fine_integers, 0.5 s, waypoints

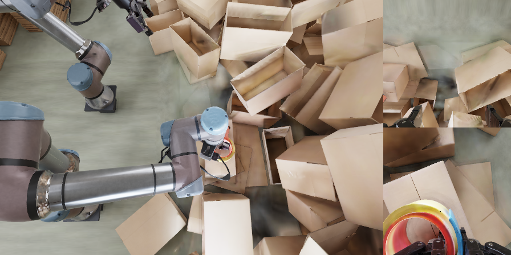R 608 -58 278, 10 2 -100, -91 41 -8, 23. L 378 344 534, 49 1 -87, -2 100 0, 87. Camera 513 -247 1047, 1 33 -94, 100 -2 0
60821,-5757,27785,-16638,25587,-577,2268,37767,34385,53359,-272,26251,63,8706

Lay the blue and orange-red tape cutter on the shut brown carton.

61015,-6027,27101,-16551,25611,-594,4,37768,34384,53363,-271,26250,62,8707
